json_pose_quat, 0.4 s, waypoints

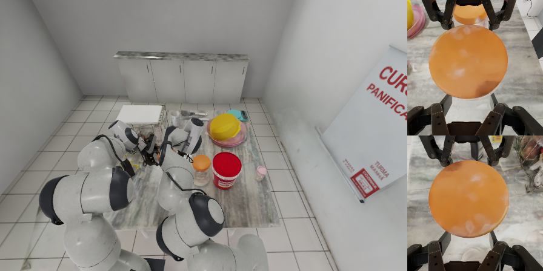R 558 113 249, 2 35 -94, 100 0 3, 70. L 556 234 237, 2 -51 -86, -100 -1 -2, 70. Camera -71 -50 1129, 70 1 -72, 5 -100 3
{"right": {"position": [0.558, 0.113, 0.249], "rotation": [0.116, -0.694, -0.698, -0.134], "gripper": 0.070}, "left": {"position": [0.556, 0.234, 0.237], "rotation": [0.181, 0.684, -0.679, 0.196], "gripper": 0.070}}

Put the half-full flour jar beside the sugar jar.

{"right": {"position": [0.563, 0.137, 0.255], "rotation": [0.125, -0.696, -0.694, -0.131]}, "left": {"position": [0.560, 0.196, 0.239], "rotation": [0.212, 0.673, -0.675, 0.216]}}
